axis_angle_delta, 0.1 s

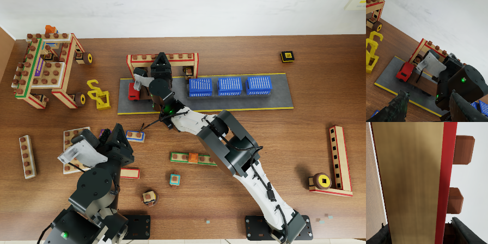R 550 118 134, 100 3 0, 0 0 100, 43. L 236 218 268, 97 8 -23, 19 -85 49, 38. Camera 60 36 785, 36 1 -93, 0 -100 -1

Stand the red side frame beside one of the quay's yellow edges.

right position: -0.2 0.1 -0.5; rotation: -0.58 0.56 0.59 0.8; gripper: 0.0
left position: 0.0 0.0 0.0; gripper: 3.8
